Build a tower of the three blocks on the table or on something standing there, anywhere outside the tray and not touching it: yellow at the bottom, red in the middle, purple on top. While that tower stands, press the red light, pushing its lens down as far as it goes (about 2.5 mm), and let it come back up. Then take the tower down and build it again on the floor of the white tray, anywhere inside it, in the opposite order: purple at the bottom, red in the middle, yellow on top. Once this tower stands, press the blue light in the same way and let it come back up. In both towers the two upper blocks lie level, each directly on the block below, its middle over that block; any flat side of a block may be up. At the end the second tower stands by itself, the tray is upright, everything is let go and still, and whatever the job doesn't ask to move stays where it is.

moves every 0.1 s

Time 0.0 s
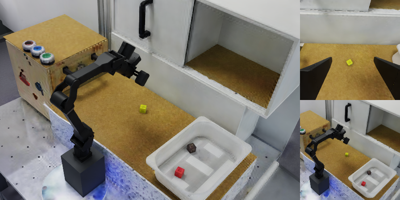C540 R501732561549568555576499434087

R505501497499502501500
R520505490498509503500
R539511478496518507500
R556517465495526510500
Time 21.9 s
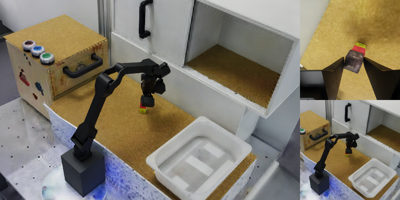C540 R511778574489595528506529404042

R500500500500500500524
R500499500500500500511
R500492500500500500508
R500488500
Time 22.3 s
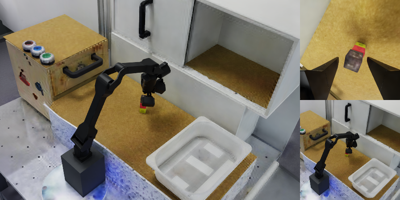C540 R511778573489595528506529404059

R500485500
R500486500
R500486500
R501485500
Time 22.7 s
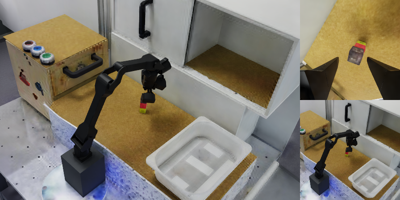C540 R511772574488595528506529404059

R501485500
R500486500
R500492500
R500498500
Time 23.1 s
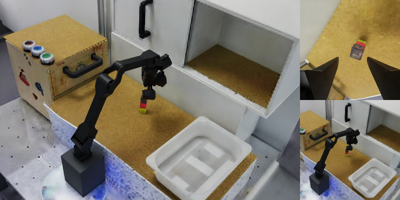C540 R511767574488595528506529404059

hold
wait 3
R498498505501498498500
R489494518503491495500
R476487536505483490500
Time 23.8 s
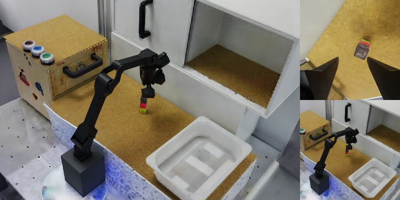C540 R508765579490595530514531406059

R462479552508475485500
R447472562512470482500
R433466565514466480500
R420460564517464480500
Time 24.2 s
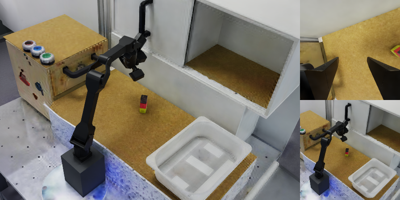C540 R485754603497590543560536428059

R410457557518464480500
R406457546518466482500
R408458534518469485500
R420462522516475488500
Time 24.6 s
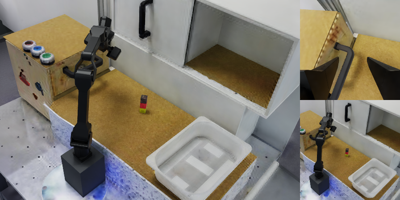C540 R449738621492578562591531473059

R437470512513481491500
R462481505508489495500
R486493501503496498500
hold
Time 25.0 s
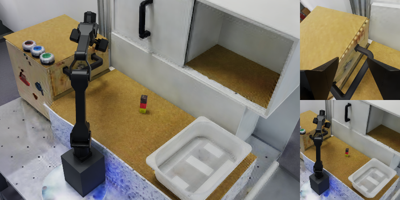C540 R435732623488572568596527489059

hold
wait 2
R491498502501497499500
R466497507504490496500
R431494509508481493500
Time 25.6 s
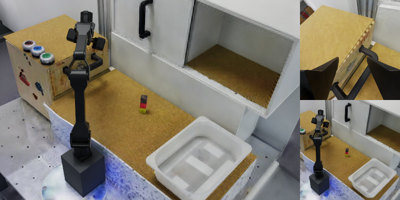C540 R430731624486571569597525494059

R404492507511475491500
R387490499513472490500
R383489488515471491500
R390490479514473492500
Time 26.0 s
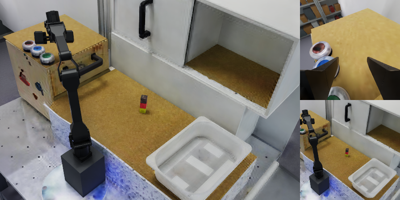C540 R387728624467562572593510534059

R412490477512479495500
R445494483508487497500
R479498493504495499500
R497499499
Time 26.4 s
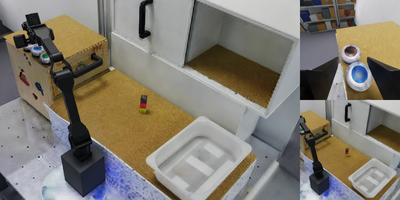C540 R362725617455555570584500554059

hold
hold
hold
R496501504501500501478
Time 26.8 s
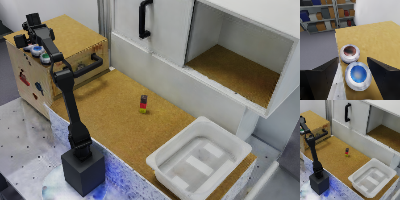C540 R362725618455555571584500554052

R492500508502500501478
R490502511502500501468
R490504511502499501488
R491504511502499502474
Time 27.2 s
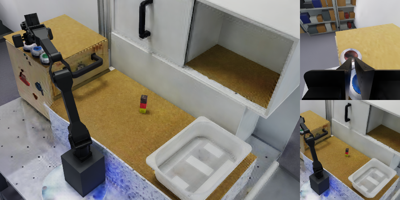C540 R359726622454552572584500554004

R490505511502500502494
R491506511
R492507511502500500500
R494509510
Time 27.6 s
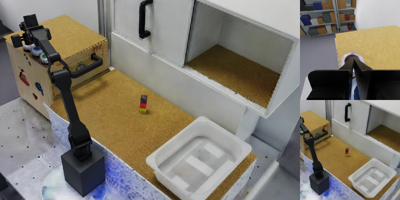C540 R355729626453549573584500554000

R494511510
R495513507
R496513506
R498512503
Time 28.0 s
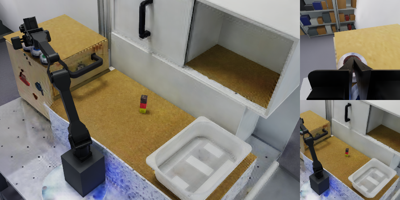C540 R354733628453549573584500554000

R500510501
R500509500
R500507500
R500507500
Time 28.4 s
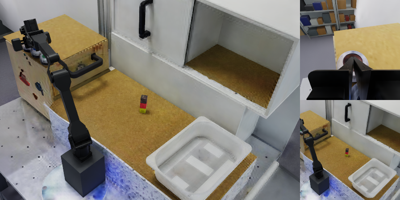C540 R354735628453548574584500554000

R500506500
R499501500
R500495500
R502490497499500500520
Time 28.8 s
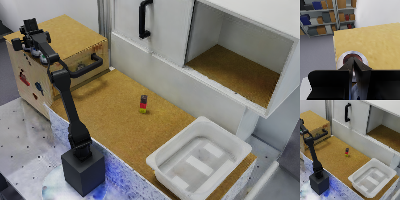C540 R354734628453549573584500554002

R503489495500500500520
R504488494500500500536
R504489495500500500517
R503489495499500500529
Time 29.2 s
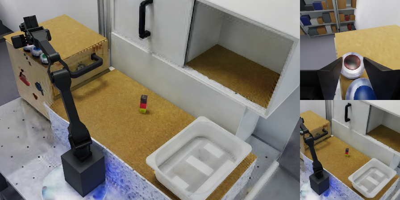C540 R355730626453549573584500554042

R504488495500500500517
R504488495500500500509
R503490494
R502493496
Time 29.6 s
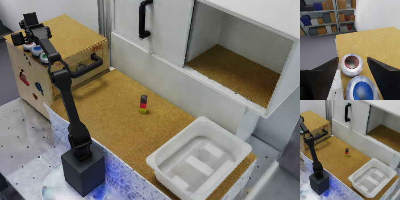C540 R357725624453549573584500554059

R501498499
hold
hold
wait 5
R511501504499503501500
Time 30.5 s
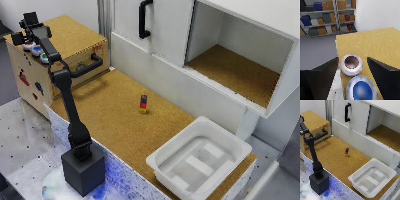C540 R357724624453549573584500554059

R542502513494513503500
R583504521489525506500
R615506520485535509500
R632507510485540510500
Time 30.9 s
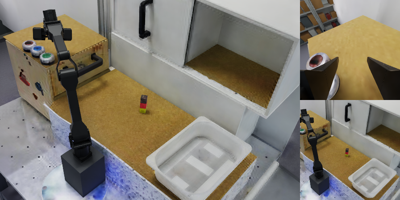C540 R385725631472556578596512527059

R633507496486542511500
R621507486489540511500
R595504480492533510500
R559503484495521506500
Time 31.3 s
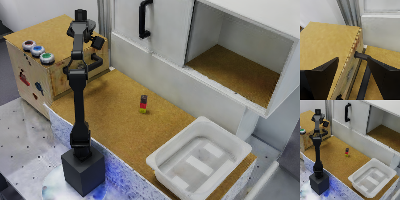C540 R436728626507568573591526467059

R523501492498508502500
R504500498
hold
hold
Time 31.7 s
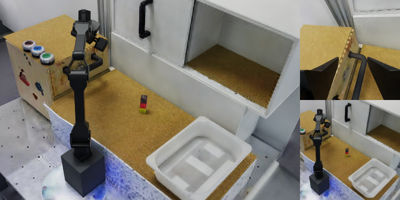C540 R440728625510569572589526463059

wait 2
R510506499498504501500
R537523493493514504500
R571544481486527507500
R598560464480540510500
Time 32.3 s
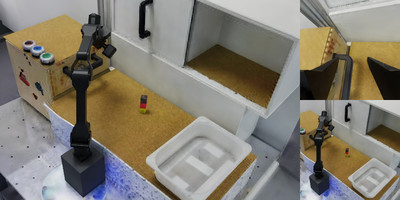C540 R453735622518575563580526446059

R610565444478548511500
R607565426478552512500
R593558415480551510500
R572546415483545508500
